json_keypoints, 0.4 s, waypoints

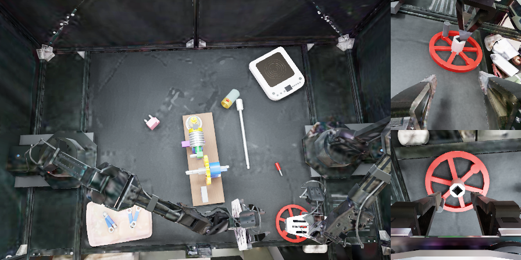R -248 -314 63, 0 0 -100, 7 100 0, 43. L -238 -195 62, -2 -93 -38, -97 -7 23, 54. Camera -158 24 1053, 23 -1 -97, -4 -100 0
{"right": {"points": [-248.8, -313.5, 182.6, -250.3, -345.3, 62.7, -246.2, -282.1, 62.5]}, "left": {"points": [-236.2, -83.9, 107.0, -274.2, -197.8, 70.3, -202.6, -192.3, 53.4]}}

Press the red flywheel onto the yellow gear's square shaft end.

{"right": {"points": [-247.5, -313.3, 147.6, -249.2, -345.1, 27.6, -245.0, -281.7, 27.6]}, "left": {"points": [-236.0, -84.2, 107.0, -274.5, -198.1, 70.4, -202.0, -192.6, 53.3]}}
